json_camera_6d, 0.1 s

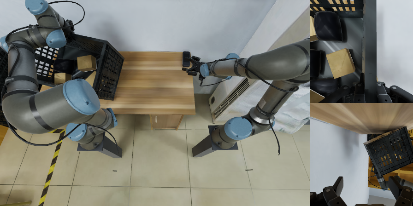R 194 -270 1028, -96 -24 13, -28 87 -41, 88. L -490 -395 903, -7 -3 100, 24 -97 -1, 16. Camera 992, -1 -44 -90
{"right": {"position": [0.194, -0.270, 1.028], "rotation": [0.012, 0.435, 0.900, -0.277, 0.867, -0.415], "gripper": 0.088}, "left": {"position": [-0.490, -0.395, 0.903], "rotation": [-0.968, -0.237, -0.078, 0.239, -0.971, -0.009], "gripper": 0.016}}

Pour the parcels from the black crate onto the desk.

{"right": {"position": [0.194, -0.270, 1.028], "rotation": [0.012, 0.435, 0.900, -0.276, 0.867, -0.415], "gripper": 0.088}, "left": {"position": [-0.494, -0.393, 0.880], "rotation": [-0.971, -0.223, -0.087, 0.231, -0.967, -0.103], "gripper": 0.000}}
